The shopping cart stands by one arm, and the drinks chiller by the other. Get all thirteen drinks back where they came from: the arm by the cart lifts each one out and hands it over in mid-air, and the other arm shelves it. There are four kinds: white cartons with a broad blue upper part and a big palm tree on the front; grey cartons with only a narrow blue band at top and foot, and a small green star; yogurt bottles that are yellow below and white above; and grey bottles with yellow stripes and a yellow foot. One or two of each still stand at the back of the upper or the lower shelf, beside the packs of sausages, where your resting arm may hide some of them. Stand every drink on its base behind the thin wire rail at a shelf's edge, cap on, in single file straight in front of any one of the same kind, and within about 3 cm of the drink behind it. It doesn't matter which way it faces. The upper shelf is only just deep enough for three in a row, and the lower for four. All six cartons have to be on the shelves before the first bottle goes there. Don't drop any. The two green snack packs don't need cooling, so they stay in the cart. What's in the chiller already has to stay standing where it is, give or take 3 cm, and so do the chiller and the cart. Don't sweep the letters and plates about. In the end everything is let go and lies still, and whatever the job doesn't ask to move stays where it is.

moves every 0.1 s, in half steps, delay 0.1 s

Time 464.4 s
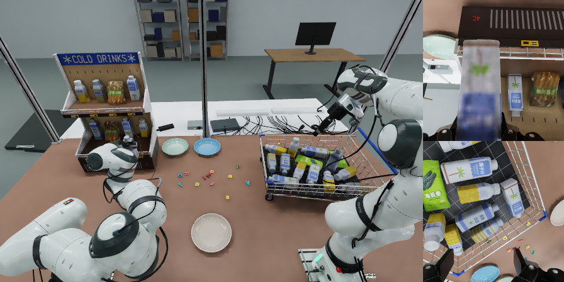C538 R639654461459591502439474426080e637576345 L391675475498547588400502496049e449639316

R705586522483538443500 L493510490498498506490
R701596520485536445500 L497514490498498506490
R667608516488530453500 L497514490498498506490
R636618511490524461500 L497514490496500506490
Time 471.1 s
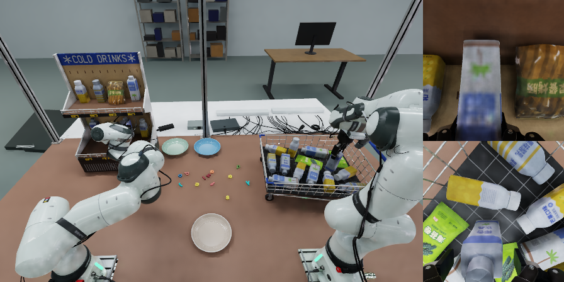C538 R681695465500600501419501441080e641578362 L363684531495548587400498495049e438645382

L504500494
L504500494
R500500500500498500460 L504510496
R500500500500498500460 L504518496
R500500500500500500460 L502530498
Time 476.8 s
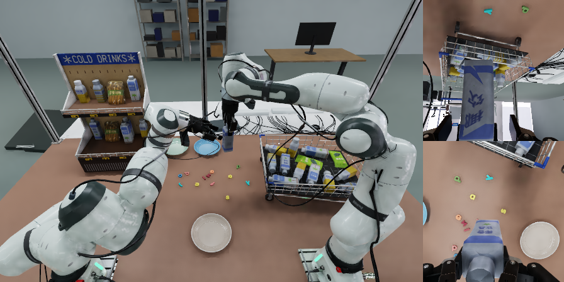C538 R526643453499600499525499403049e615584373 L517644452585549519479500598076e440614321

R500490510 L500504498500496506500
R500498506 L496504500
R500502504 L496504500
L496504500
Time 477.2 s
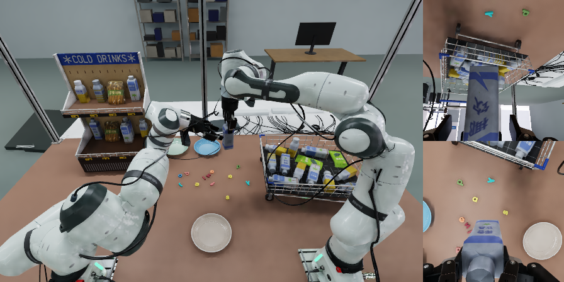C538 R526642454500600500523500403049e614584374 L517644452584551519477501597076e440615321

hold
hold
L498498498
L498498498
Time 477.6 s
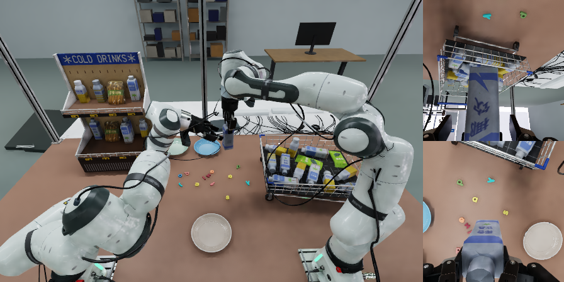C538 R526642455500600500523500403049e614585375 L517645453583552520476499597076e441617320

L498498496
L498498496
L498500496
L498500496
L508506498
L518510501
L546528506
L573544516498502498500
L577540522
L571528528
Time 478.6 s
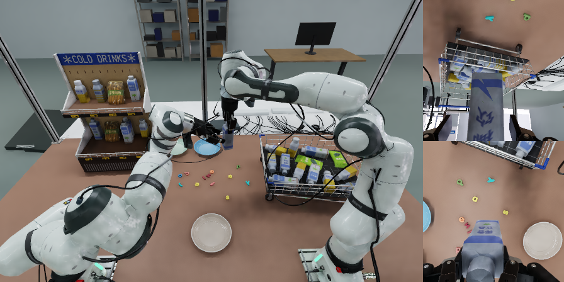C538 R525642454500600500523500403049e614585375 L521650451582553519477501597076e442618321

L547510528
L531498526502498494500
L521492521502498494500
L519492517502498494500
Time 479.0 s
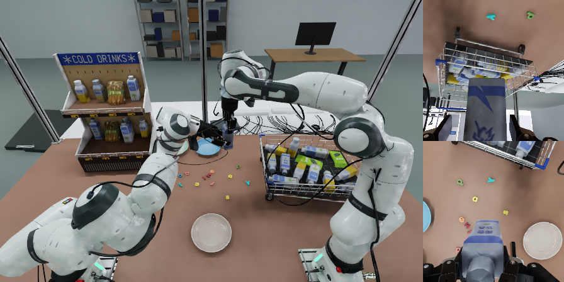C538 R525642454500600500523500403049e614585375 L526653453582554518478501598076e443619324

L519492515502498494460
L519492513502498494460
L517496513502498496460
L512500509502500498460
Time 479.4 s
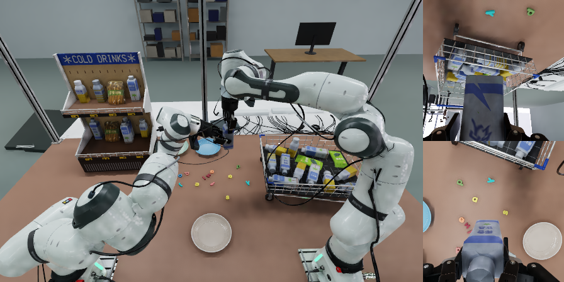C538 R526642454501600500523500403049e614584374 L527652454583552519477501597053e444620324

R496502500 L510500504500500500460
R492502498 L506500500500500500460
R490500496500500502531 L504498498500500500460
R488500495500500502531
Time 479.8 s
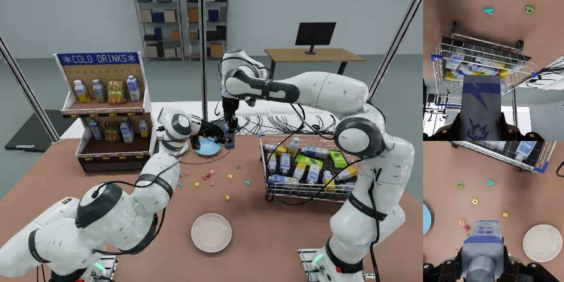C538 R527642455501600500523500403049e614584374 L528652455584551519477501597049e444621325

R490500496500500502531 L502498498
R492500496498500502525 L500498498
R516494501498500502511 L470490497
R536486508 L442484491
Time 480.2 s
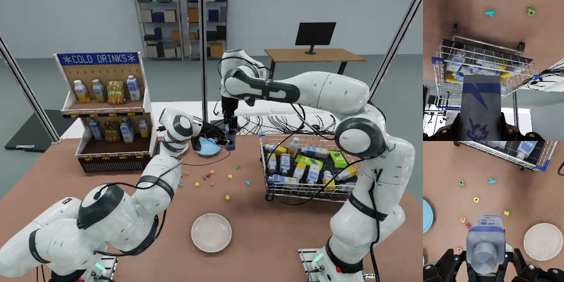C538 R526640454500600501524501403080e614584374 L529654454583553519477501597049e445622325

R573480518 L387484482500498498490
R607478523496496500500 L337492468498496500490
R633508525496484498500 L298508464496488502490
R645538523496474496500 L275528465494482506490
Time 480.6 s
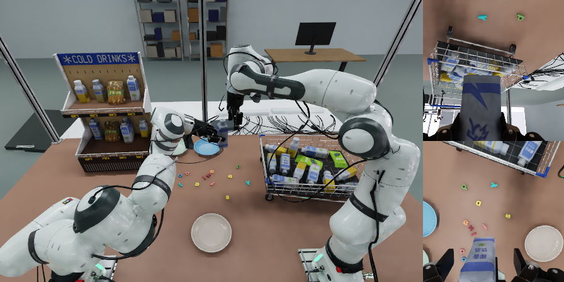C538 R533637458499600502524502403080e617582371 L516652457582552524472500596049e443621322

R647574519496464496500 L267544468492474508490
R643600517496456498500 L267556474490470509490
R641612517496452498487 L269562480487468511490
R639616515498450500487 L270566487489466511490
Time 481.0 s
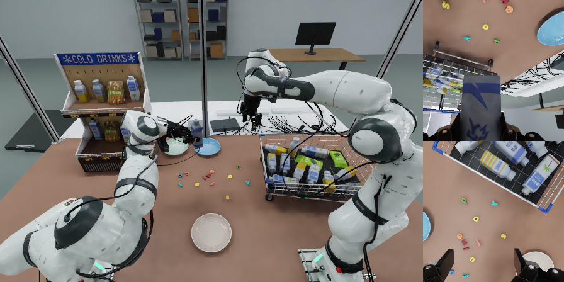C538 R554645463500600501542501409080e623579365 L483653458576554536456501590049e440618314

R638612513498448500487 L272568491491464512490
R636608513498448500500 L272570493491462514490
R636604511498448500500 L274574491491462514490
R632602513498448502500 L274574491491462514490e500496506
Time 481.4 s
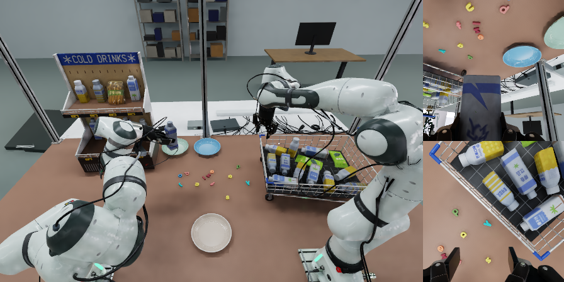C538 R575662468501600500564500423067e626578360 L450658462565557550437503578049e439617313

R630602512498448502500 L274574493493460514490e503494522
R629602514498448502500 L272574495493460512490
R627606514498446502500 L274576495494462510490
R625608516498446500500 L276576495492462510490
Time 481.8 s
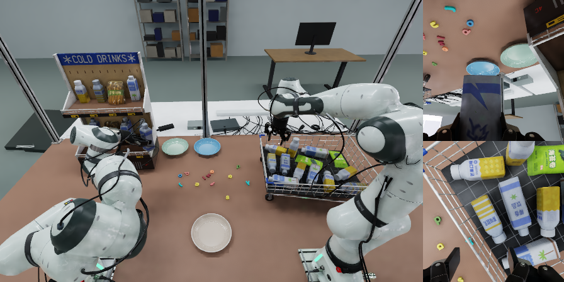C538 R595677471501600501582500442067e629578360 L417664465549558565420501560049e440617317

R611626518498452500500 L280576495494464508490
R597644519498456500500 L284576497494464504490
R565630517496468500500 L290578500496464502490
R539608514496478498500 L296580504498464498490
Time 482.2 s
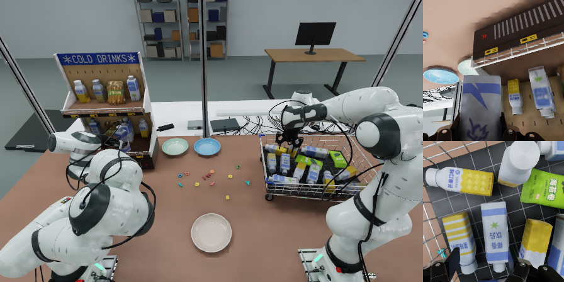C538 R613693473500600502593501462067e631578363 L382669468530559575408498539049e442616330

R517566511496486498500 L299580506500466496490
R507534510496490498500 L303580508502466494490
R506516506498492496500 L307574514504466492490
R508510506498492496500 L311570521506468492490
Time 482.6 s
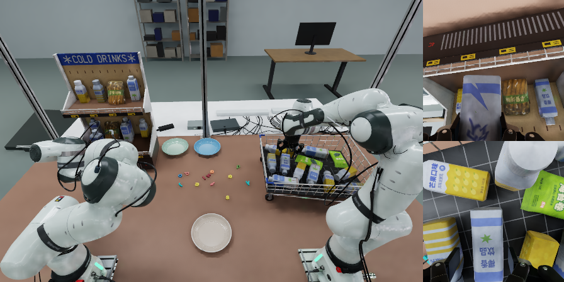C538 R615703474499600501594502467067e632580369 L348676470511557581401496516049e438613352

R508510506498492496500 L334564532506472492490
R508510506498492496500 L356556543508478492490e374436618
R506510506498494498500 L410544578506488492490e389452593
R504510506 L457532606504496494490
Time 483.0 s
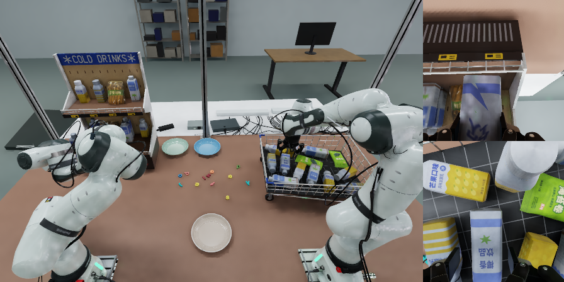C538 R616703474500600501595501469067e632580369 L318683474495554584400497496049e426609374

R502508506 L497522634502504494490
R502506506 L519516649502508496490
R502502504 L524516653500508496490
L518516651500506496490
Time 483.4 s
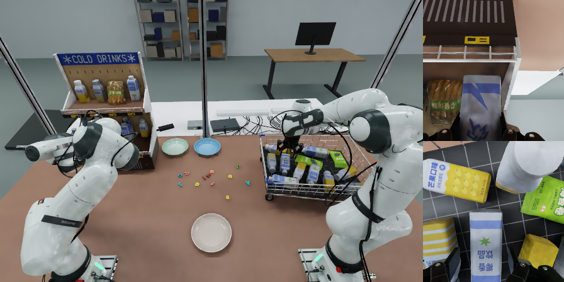C538 R616704475500600501595500470067e632580370 L312686492494553585400498493049e416610386

L513536649
L507558647
L505562630
L504558614
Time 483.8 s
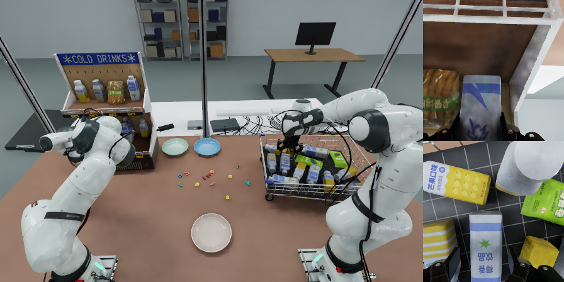C538 R616704475500600501595500470067e632580371 L312690514496552585400501494049e409616396

L508534580
L513512557
L516492533
L521482519
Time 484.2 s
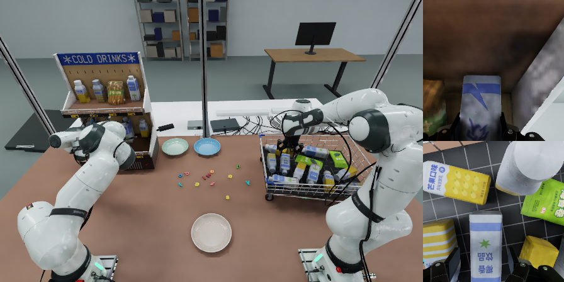C538 R616704475500600501595500470067e632580371 L311698525495554584400500494049e405626404

L521478513
L522478509
L520478509
L520478509
L520480507
